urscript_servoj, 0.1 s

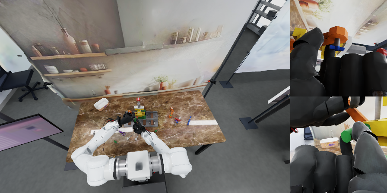R joints -93 -71 51 -105 109 -3 -20, 436 27 196, 95 2 30, -14 -85 51, 14, tips 15 -130 204, 19 -154 186, -24 -127 100, -12 -128 91, 9 -120 81. L joints 58 -44 -30 -86 110 25 45, 495 59 238, 82 -45 -36, -9 -71 70, 15, tips -18 131 200, -10 147 189, -28 125 101, -16 123 93, 2 118 87. Camera -116 -40 1262, 62 -4 -79, -9 -100 -2
servoj([-1.6241, -1.2437, 0.8972, -1.8319, 1.8948, -0.0442, -0.3507]) # right
rq_move(217) # right
set_thumb([0.015, -0.130, 0.204]) # right
set_index([0.019, -0.154, 0.186]) # right
set_middle([-0.024, -0.127, 0.100]) # right
set_ring([-0.012, -0.128, 0.091]) # right
set_little([0.009, -0.120, 0.081]) # right
servoj([1.0112, -0.7686, -0.5259, -1.5035, 1.9172, 0.4310, 0.7939]) # left
rq_move(217) # left
set_thumb([-0.018, 0.131, 0.200]) # left
set_index([-0.010, 0.147, 0.189]) # left
set_middle([-0.028, 0.125, 0.101]) # left
set_ring([-0.016, 0.123, 0.093]) # left
set_little([0.002, 0.118, 0.087]) # left

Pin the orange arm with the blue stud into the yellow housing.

servoj([-1.6105, -1.2479, 0.9026, -1.8193, 1.9013, -0.0375, -0.3540]) # right
rq_move(255) # right
rq_move(255) # left
set_thumb([-0.018, 0.131, 0.201]) # left
